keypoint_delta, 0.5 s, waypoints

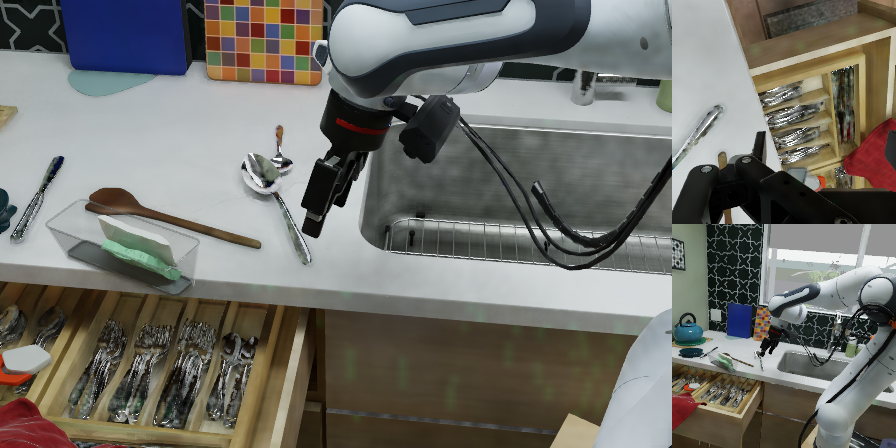R -15 604 800, -28 96 -9, -34 -19 -92, 88. Camera 1002, 0 61 80, 100 0 0

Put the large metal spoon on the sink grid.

R431537634579496466517523565
